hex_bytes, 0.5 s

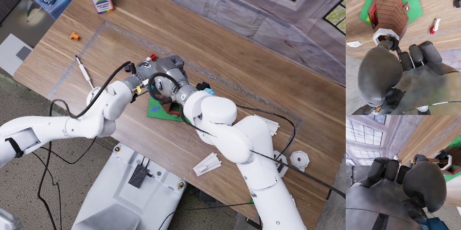R 16 630 287, 36 64 68, 87 4 -49, 12, tips -32 -156 234, -32 -175 235, -13 -152 139, 9 -147 136, 26 -157 126. L -15 767 292, 37 93 -4, 14 -1 99, 13, tips -32 147 234, -33 169 234, -12 143 142, 9 141 144, 23 151 131. Camera 956, 0 97 23, 100 0 0

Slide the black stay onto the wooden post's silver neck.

800800800800800800FFF80080080080080080080080080080080080080080080080F7FA81881B8527F3FFF800800800800800800800800800800800800800800800
